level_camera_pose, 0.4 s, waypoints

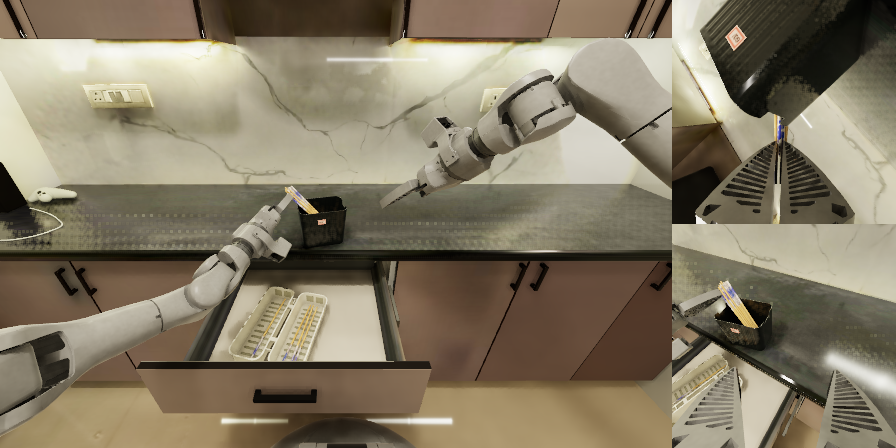R 173 289 629, -34 72 61, 88 0 48, 119. L -149 354 770, 32 -14 94, -60 73 32, 4. Base. Camera 503, 0 50 86, 100 0 0
R543572407466572561588500548119 L463589442532486594440573532004 B500500500

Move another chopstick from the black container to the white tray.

R543572407467572561588500548119 L461587443532486594440574532000
